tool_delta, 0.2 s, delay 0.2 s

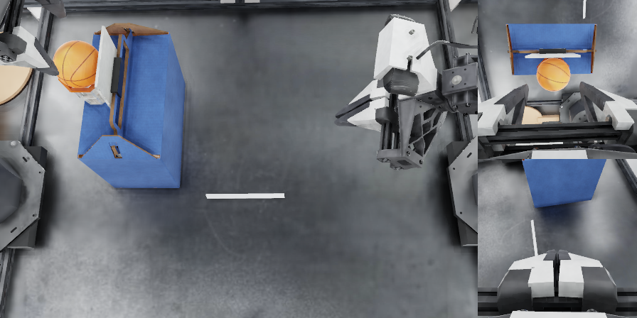R 129 541 229, -67 73 12, 18 0 98, 0. L -238 454 302, 25 97 -1, -1 -1 -100, 75. Camera 781, -2 95 30, 100 2 0

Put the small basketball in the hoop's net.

R500500500500500500500 L467500462500500500501
